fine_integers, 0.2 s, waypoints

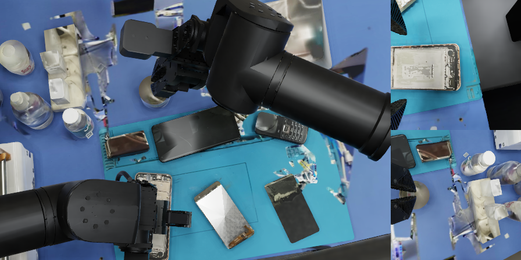R 438 57 103, 10 42 -90, 97 -23 0, 7. L 197 114 22, 0 0 -100, 24 97 0, 94. Camera 162 34 993, 19 -3 -98, -18 -98 0
43760,5740,10254,-22172,-17531,-4982,724,19739,11406,2153,3818,31151,32,9444

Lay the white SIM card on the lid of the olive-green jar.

43769,5726,10244,-22186,-17531,-4966,40,19783,11439,2192,3826,31154,30,9440
